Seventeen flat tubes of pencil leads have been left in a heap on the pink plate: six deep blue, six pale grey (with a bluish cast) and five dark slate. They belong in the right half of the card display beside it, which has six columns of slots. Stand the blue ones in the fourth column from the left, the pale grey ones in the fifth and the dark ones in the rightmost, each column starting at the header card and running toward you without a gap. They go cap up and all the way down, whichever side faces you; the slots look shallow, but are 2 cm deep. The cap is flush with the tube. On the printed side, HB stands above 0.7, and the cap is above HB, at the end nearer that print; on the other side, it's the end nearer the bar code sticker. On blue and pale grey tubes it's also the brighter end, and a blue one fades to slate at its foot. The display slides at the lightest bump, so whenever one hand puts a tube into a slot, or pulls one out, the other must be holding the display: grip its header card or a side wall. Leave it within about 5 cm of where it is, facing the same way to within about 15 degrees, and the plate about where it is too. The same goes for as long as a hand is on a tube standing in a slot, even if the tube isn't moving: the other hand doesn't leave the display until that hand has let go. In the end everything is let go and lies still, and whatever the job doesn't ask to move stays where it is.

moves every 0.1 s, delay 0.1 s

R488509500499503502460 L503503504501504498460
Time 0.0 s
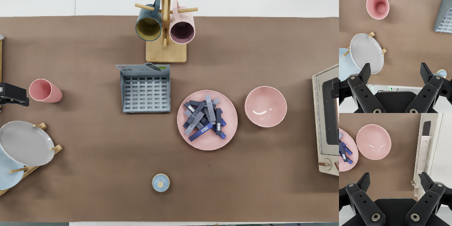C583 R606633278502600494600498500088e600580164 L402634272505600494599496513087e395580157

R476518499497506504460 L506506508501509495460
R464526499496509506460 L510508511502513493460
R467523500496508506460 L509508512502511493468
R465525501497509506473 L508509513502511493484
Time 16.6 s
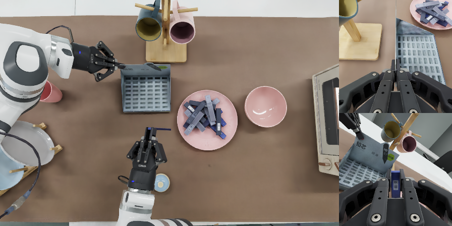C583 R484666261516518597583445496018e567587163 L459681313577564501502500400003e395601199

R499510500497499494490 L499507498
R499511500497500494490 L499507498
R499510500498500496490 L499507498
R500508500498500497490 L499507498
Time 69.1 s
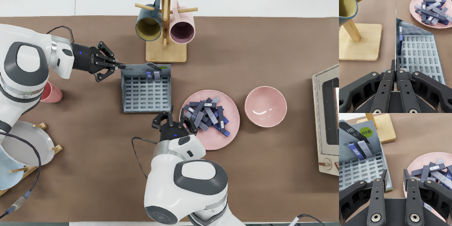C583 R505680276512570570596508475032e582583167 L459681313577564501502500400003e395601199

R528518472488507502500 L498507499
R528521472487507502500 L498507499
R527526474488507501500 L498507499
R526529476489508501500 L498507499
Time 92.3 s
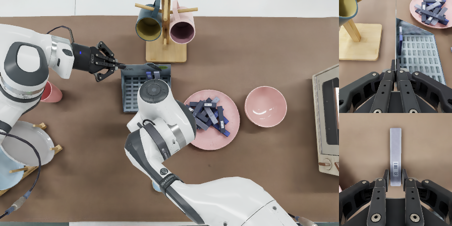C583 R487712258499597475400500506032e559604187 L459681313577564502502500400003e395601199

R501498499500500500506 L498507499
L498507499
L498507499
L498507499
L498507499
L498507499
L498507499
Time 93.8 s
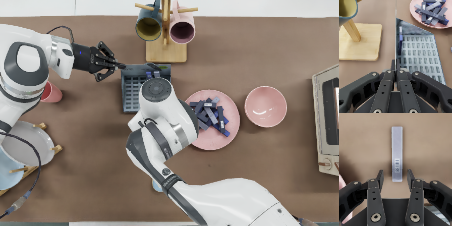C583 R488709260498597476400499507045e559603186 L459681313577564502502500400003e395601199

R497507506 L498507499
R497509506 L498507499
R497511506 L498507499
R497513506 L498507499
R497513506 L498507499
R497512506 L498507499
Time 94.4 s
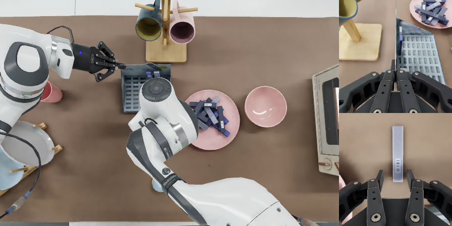C583 R488710260498597476400500507045e559604187 L459681313577564502502500400003e395601199

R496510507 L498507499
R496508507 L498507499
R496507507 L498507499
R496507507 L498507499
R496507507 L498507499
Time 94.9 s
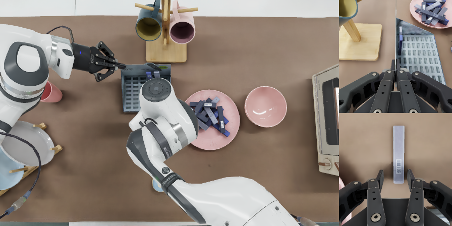C583 R488712259499597475400500507045e559604187 L459681313577564502502500400003e395601199

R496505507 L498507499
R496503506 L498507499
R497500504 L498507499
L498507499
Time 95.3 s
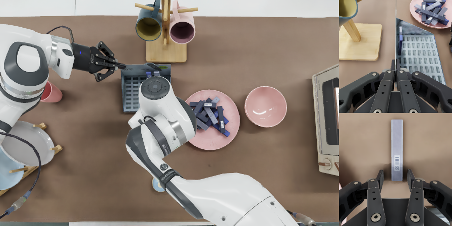C583 R487713261499597475400500506045e558606188 L459681313577564502502500400003e395601199

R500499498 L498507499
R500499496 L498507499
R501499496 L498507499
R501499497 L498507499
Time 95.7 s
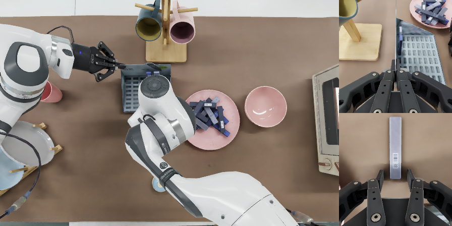C583 R487713262498597475400500506045e558607189 L459681313577564502502500400003e395601199

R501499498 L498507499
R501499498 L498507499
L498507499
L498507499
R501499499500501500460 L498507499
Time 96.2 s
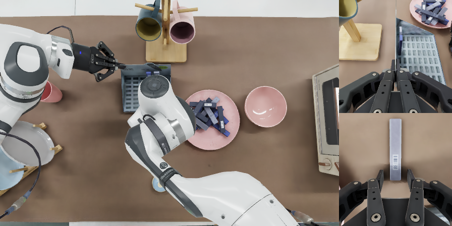C583 R487713261498597475400500506045e558607189 L459681313577564502502500400003e395601199

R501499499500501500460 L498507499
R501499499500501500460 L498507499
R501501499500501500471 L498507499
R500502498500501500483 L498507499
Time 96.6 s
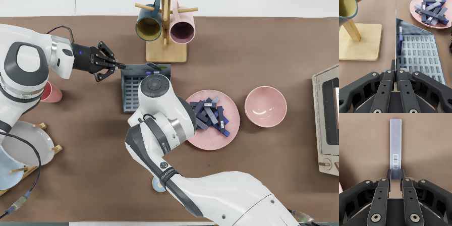C583 R487713262498597475400500506018e558607189 L459681313577564502502500400003e395601199

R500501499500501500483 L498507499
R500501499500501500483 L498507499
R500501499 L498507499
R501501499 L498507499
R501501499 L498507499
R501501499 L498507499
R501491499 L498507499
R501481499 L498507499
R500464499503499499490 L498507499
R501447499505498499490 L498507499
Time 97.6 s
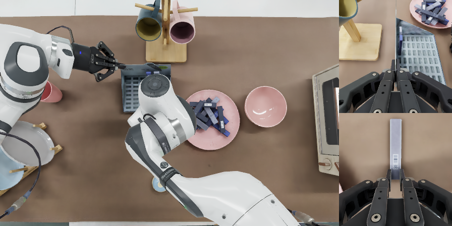C583 R487712262498597474400500507018e558606188 L459681313577564502502500400003e395601199

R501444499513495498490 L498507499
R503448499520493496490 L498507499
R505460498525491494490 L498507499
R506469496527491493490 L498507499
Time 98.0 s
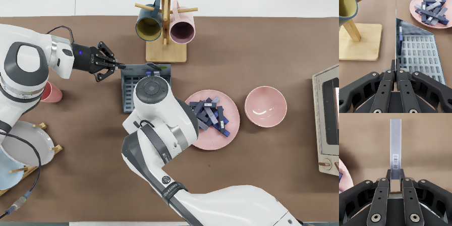C583 R485699262497599484400498503018e561600183 L459681313577564502502500400003e395601199

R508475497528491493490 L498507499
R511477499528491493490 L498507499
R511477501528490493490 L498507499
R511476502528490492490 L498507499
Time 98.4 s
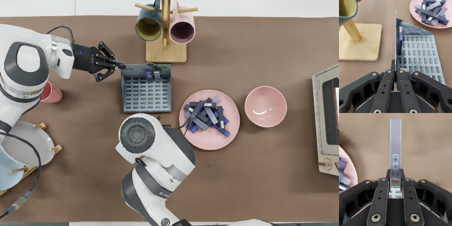C583 R483694261503599510400503495018e564593174 L459681313577564502502500400003e395601199

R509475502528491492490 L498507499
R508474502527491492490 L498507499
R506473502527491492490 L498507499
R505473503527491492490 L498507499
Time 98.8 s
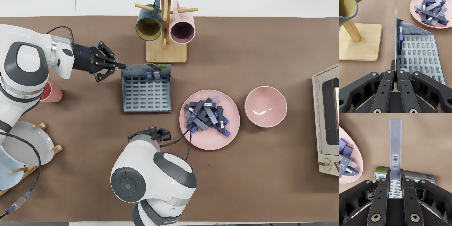C583 R484690261509593536402514489018e567588167 L459681313577564502502500400003e395601199

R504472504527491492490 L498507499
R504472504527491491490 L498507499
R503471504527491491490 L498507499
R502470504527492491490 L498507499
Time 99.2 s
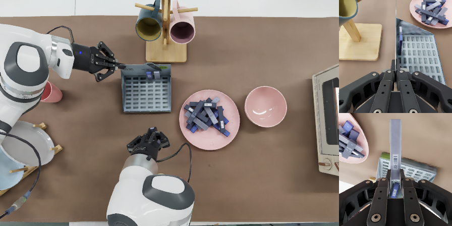C583 R484686260512580559404526485018e568586162 L459681313577564502502500400003e395601199

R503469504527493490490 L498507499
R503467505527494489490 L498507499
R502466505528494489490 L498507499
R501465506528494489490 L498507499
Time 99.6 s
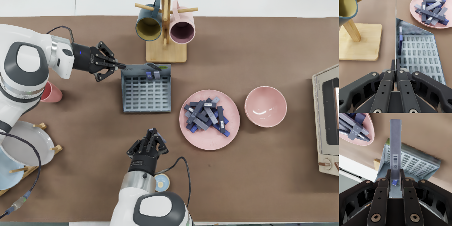C583 R484682260515562577409539486018e568586159 L459681313577564502502500400003e395601199

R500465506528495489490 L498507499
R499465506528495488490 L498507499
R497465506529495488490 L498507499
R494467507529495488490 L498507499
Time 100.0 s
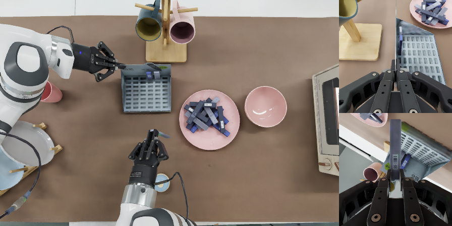C583 R486676259517541590415552493018e566586157 L459681313577564502502500400003e395601199

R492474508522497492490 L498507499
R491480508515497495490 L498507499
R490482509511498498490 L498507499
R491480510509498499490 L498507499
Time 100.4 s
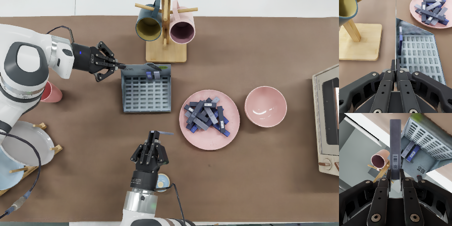C583 R486674258518525595420559500018e564587155 L459681313577564502502500400003e395601199

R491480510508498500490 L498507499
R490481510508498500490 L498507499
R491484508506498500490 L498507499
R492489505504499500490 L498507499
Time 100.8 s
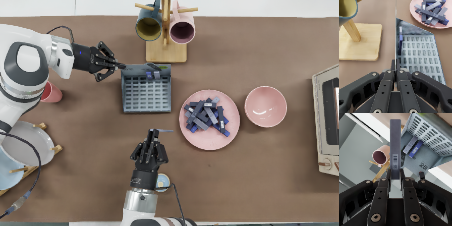C583 R486671260517521596420560501018e563587155 L459681313577564502502500400003e395601199

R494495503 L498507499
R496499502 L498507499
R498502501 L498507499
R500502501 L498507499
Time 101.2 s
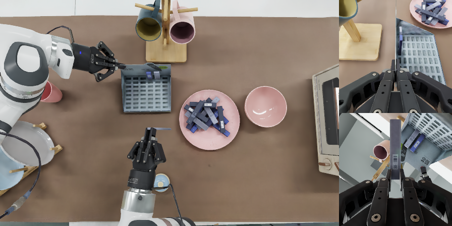C583 R484668260516518597420560502018e563587155 L459681313577564502502500400003e395601199

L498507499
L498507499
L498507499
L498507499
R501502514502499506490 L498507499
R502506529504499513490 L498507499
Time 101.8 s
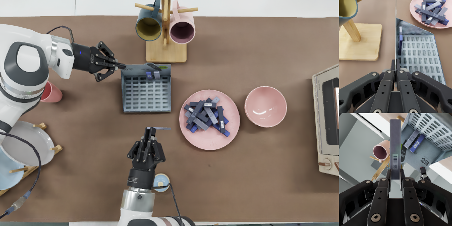C583 R484669261516517597420559503018e562588155 L459681313577564502502500400003e395601199

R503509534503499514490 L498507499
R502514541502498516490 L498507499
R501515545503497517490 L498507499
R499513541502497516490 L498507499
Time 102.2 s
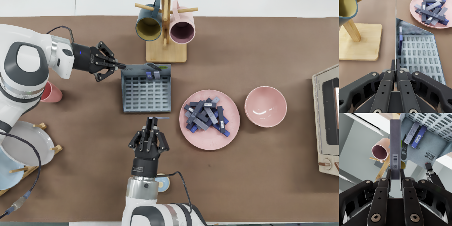C583 R485669270513514598412547505018e561589158 L459681313577564502502500400003e395601199

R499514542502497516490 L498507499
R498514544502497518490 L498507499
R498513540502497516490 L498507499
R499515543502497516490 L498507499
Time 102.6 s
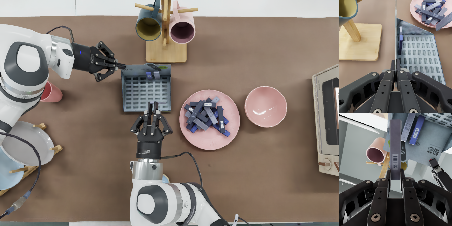C583 R486672282508510599405530504018e557592162 L459681313577564502502500400003e395601199

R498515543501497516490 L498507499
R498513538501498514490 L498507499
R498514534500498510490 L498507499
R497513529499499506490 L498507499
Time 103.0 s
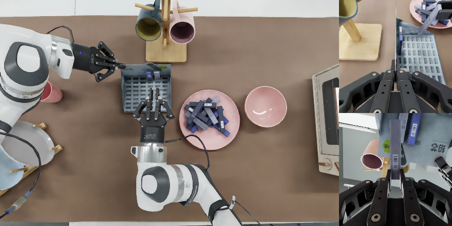C583 R486674294504507600401516503018e554596167 L459681313577564502502500400003e395601199

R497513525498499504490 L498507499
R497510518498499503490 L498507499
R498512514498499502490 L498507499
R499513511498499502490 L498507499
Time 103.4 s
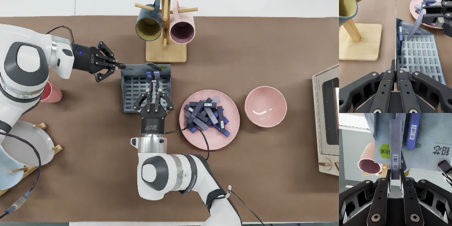C583 R486677299504506600401512503018e551600170 L459681313577564502502500400003e395601199

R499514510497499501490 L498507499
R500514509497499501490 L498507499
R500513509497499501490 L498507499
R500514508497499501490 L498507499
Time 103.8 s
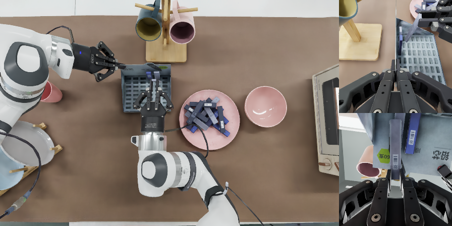C583 R486679301504506600401512503018e550601171 L459681313577564502502500400003e395601199

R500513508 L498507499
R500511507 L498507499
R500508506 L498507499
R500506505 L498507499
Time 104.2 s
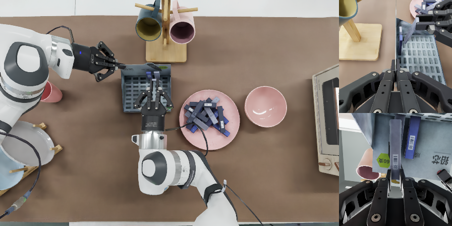C583 R486682302504507600401512503018e549603172 L459681313577564502502500400003e395601199

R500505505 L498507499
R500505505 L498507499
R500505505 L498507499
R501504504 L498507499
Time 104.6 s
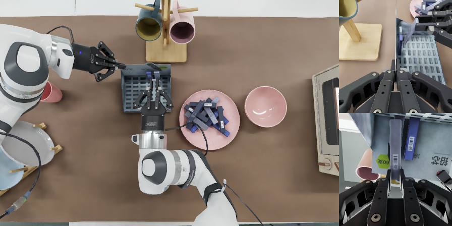C583 R486682302503507600401512502018e549603172 L459681313577564502502500400003e395601199

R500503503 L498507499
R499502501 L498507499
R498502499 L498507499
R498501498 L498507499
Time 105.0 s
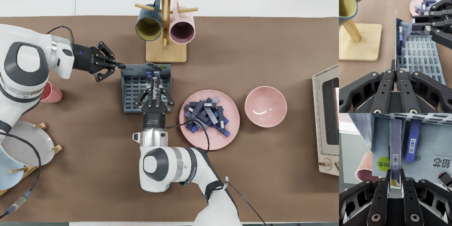C583 R486683303503509600401511502018e549603173 L459681313577564502502500400003e395601199

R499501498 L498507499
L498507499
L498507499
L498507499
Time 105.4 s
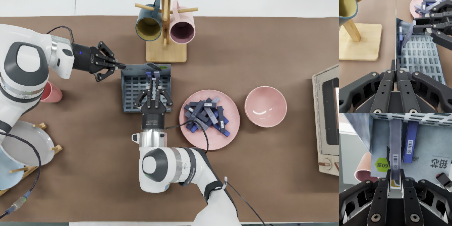C583 R486684303502509600401511501018e549603173 L459681313577564502502500400003e395601199

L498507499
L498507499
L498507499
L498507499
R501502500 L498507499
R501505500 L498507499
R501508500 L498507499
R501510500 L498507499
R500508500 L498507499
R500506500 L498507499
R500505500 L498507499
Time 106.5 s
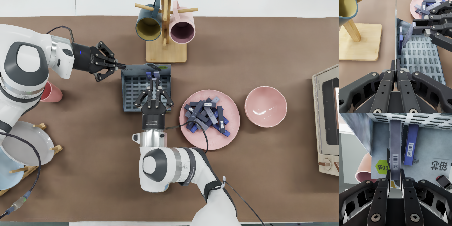C583 R486685303503509600401511502018e549604174 L459681313577564502502500400003e395601199

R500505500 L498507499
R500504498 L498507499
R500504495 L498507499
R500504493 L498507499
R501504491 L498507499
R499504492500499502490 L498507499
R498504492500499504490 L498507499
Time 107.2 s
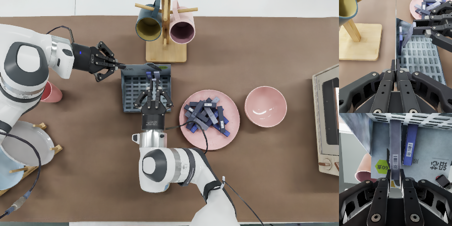C583 R486685303503508600401511502018e549604174 L459681313577564502502500400003e395601199

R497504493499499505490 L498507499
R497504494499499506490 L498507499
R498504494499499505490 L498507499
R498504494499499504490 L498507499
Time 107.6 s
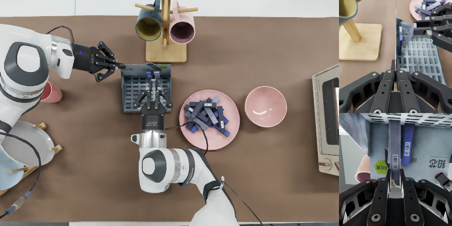C583 R485685302502508600400506502018e548604174 L459681313577564502502500400003e395601199

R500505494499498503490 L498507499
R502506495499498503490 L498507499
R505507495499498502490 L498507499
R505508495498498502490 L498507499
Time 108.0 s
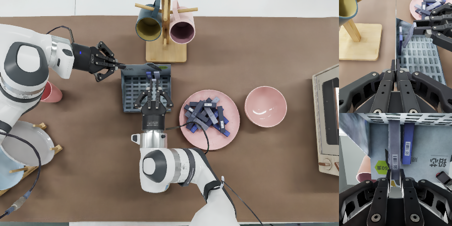C583 R486685302502507600400504501018e548604174 L459681313577564502502500400003e395601199

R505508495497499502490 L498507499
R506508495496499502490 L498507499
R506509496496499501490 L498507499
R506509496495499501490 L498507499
